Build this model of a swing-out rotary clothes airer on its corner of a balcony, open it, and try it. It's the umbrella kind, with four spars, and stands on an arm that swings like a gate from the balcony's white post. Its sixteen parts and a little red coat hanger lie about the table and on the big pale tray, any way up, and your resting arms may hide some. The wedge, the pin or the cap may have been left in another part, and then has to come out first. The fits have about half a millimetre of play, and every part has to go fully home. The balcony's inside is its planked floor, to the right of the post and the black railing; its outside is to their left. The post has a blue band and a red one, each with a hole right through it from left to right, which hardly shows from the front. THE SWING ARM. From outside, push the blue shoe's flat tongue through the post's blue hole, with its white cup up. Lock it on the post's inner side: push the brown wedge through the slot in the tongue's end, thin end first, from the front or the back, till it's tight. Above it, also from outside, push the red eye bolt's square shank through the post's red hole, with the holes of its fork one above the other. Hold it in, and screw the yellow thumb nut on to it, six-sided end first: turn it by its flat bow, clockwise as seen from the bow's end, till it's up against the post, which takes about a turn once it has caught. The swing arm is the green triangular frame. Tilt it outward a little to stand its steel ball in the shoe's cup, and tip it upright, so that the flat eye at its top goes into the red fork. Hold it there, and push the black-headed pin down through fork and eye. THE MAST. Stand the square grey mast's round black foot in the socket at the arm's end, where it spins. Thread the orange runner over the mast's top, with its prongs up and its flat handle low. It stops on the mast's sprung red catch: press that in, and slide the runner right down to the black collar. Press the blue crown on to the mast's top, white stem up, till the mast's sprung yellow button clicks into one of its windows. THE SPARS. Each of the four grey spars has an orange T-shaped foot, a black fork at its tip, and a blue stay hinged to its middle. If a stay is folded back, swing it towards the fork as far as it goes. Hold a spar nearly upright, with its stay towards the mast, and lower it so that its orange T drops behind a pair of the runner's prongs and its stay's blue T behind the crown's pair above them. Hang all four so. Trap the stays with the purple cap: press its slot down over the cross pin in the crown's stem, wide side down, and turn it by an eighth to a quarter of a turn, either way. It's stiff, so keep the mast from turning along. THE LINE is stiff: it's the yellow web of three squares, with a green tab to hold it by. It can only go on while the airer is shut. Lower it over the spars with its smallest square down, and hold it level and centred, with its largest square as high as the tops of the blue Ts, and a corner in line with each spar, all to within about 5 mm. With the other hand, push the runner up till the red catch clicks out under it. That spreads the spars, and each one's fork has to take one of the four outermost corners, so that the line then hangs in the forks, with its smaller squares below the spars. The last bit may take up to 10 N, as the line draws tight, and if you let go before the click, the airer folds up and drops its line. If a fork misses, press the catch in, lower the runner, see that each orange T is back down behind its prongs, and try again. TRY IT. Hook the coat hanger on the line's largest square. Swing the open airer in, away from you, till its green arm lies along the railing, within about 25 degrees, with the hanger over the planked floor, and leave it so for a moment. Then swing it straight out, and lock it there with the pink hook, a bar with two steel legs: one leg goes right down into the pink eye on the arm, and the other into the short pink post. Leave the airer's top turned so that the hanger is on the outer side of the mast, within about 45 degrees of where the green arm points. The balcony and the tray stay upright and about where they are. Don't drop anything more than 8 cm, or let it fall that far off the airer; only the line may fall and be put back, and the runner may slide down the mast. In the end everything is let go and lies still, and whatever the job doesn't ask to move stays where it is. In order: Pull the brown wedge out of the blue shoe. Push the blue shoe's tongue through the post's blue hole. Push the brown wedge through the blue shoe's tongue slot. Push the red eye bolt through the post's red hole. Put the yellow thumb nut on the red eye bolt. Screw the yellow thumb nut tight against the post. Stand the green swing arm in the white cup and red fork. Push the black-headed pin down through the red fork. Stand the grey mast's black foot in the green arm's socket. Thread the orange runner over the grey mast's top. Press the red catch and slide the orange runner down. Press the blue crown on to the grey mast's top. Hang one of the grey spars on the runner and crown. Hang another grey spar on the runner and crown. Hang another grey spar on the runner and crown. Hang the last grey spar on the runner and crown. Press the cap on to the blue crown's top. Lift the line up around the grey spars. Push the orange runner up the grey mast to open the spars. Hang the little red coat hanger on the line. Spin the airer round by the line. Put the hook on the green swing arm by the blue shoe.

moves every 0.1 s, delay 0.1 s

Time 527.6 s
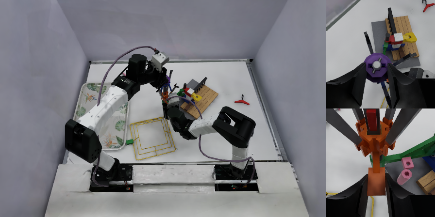C560 R506723385470526592595497532026 L505674396569540561566501425035

hold
hold
hold
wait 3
R501501500500501500526 L500500499
